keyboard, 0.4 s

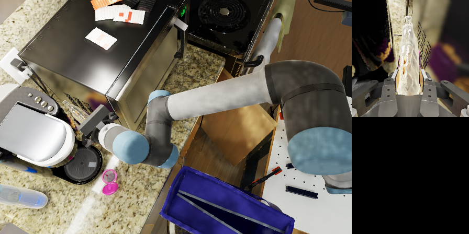R -275 741 299, -60 64 47, 61 0 79, 34. Camera 1310, 0 91 40, 100 0 0

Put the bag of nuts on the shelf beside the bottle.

> d11 r13 s8 x34
